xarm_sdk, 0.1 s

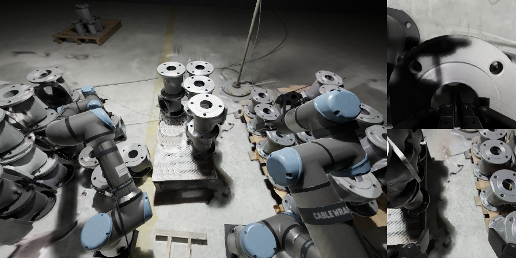R 369 -356 626, 48 2 -88, 2 -100 -2, 87. L 736 664 189, 0 0 -100, 41 -91 0, 7. Camera -52 -43 1112, 64 1 -77, 5 -100 3
right.set_servo_cartesian([369.3, -356.2, 625.5, -178.9, -28.8, 0.6])
right.set_gripper_position(848)
left.set_servo_cartesian([735.9, 664.5, 188.8, -179.9, 0.3, 24.5])
left.set_gripper_position(64)

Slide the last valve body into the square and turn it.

left.set_servo_cartesian([731.8, 661.3, 189.8, -180.0, 0.2, 33.8])
left.set_gripper_position(255)
